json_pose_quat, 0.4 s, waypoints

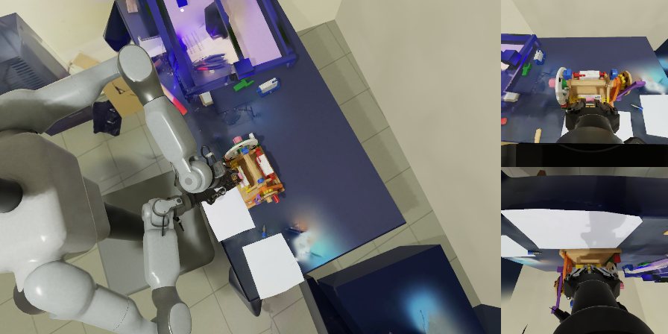R 479 -41 77, 85 10 -51, -11 99 1, 11. L 521 -37 128, 50 6 -87, 11 -99 0, 27. Camera 461 -308 1344, 9 23 -97, 93 -36 0
{"right": {"position": [0.479, -0.041, 0.077], "rotation": [0.494, -0.048, 0.867, 0.032], "gripper": 0.011}, "left": {"position": [0.521, -0.037, 0.128], "rotation": [0.015, -0.965, -0.054, -0.258], "gripper": 0.027}}

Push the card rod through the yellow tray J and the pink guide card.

{"right": {"position": [0.487, -0.040, 0.077], "rotation": [0.499, -0.046, 0.865, 0.027], "gripper": 0.000}, "left": {"position": [0.522, -0.036, 0.128], "rotation": [0.015, -0.965, -0.054, -0.257], "gripper": 0.000}}
